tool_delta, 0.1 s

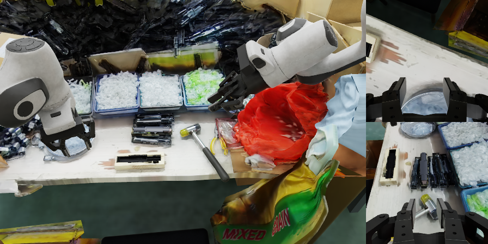R 78 583 629, -76 65 2, 2 0 100, 28. L -300 647 524, 3 100 2, -92 4 -40, 46. Camera 727, -1 72 69, 100 2 0

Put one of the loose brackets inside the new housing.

R500500500 L493534494496501527500
